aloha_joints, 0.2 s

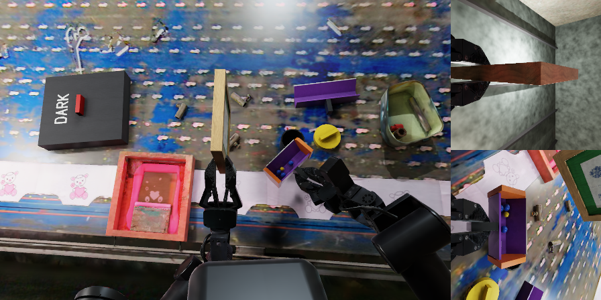R joints 13 -41 6 -145 -27 67 18, 351 -136 114, 47 50 -73, 72 -70 -1, 14. L joints 24 14 -31 -104 154 40 -45, 346 77 270, 87 0 50, 0 100 1, 24. Camera 153 -3 1015, 28 9 -95, 4 -100 -8
[0.412, 0.236, -0.533, -1.818, 2.689, 0.694, -0.777, 0.23, 0.230, -0.720, 0.097, -2.535, -0.472, 1.165, 0.313, 0.14]

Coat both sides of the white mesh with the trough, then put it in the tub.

[0.371, 0.147, -0.603, -1.766, 2.605, 0.652, -0.810, 0.00, 0.006, -0.887, 0.178, -2.415, -0.482, 1.064, 0.549, 0.00]
